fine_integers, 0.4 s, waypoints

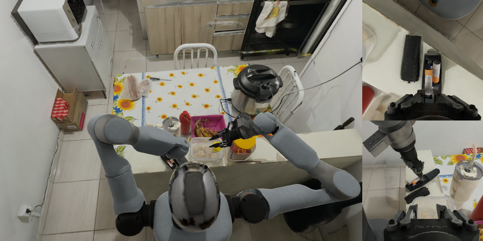R 339 -134 204, 6 74 -67, 100 -9 0, 35. L 339 87 56, 24 17 -96, -55 84 1, 13. Camera -128 30 1229, 51 -2 -86, -7 -100 -2
33869,-13406,20378,-18140,-16631,-8019,3507,33855,8735,5631,-8165,27374,1314,1346

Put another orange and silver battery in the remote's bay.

33849,-13397,20279,-18169,-16607,-8100,3479,33737,8661,4889,-8120,27356,1307,0
